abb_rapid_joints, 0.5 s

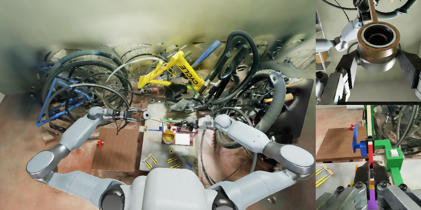R joints -121 -31 63 106 78 17 -41, 411 -57 250, 5 91 -40, 100 -5 2, 6. L joints 137 15 -87 -96 90 22 -68, 419 136 374, 1 -100 0, 100 1 6, 50. Camera 79 34 1187, 46 3 -89, 5 -100 -1
T_ROB_R: MoveAbsJ [-121.1,-31.3,63.5,106.4,78.2,16.6,-41.4], vmax, fine, tool0;
T_ROB_R: g_MoveTo 5.9;
T_ROB_L: MoveAbsJ [136.8,15.3,-86.8,-95.5,90.0,22.3,-67.9], vmax, fine, tool0;
T_ROB_L: g_MoveTo 50.5;

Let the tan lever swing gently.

T_ROB_R: g_MoveTo 0.0;
T_ROB_L: MoveAbsJ [137.4,15.4,-86.6,-94.9,90.0,23.1,-68.3], vmax, fine, tool0;
T_ROB_L: g_MoveTo 7.7;
